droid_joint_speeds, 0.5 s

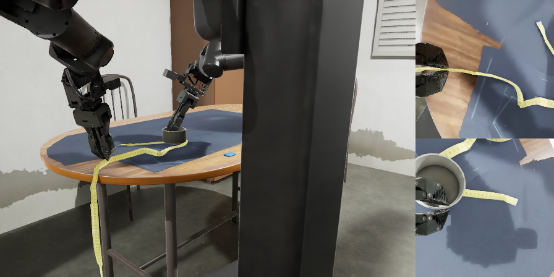R joints -8 -17 32 -90 29 35 54, 383 -60 36, 15 48 -87, 96 -29 1, 7. L joints 25 46 -19 -122 -8 53 -35, 217 251 35, 15 -24 -96, -85 -53 0, 3. Camera -678 561 329, 77 -58 -25, -60 -80 0

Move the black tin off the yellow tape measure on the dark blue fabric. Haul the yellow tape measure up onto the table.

[-0.04, -0.06, 0.08, -0.01, -0.11, 0.04, -0.07, 1.00, -0.10, 0.00, -0.06, -0.20, -0.04, 0.27, -0.07, 1.00]
